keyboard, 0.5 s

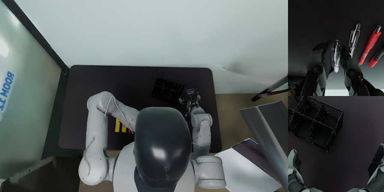R 295 1114 416, -10 59 80, 99 1 12, 121. L -13 1272 242, 0 99 14, -100 0 4, 10. Camera 1310, -1 93 36, 100 1 0

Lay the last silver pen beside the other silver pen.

L> f21 s1 q1 z13
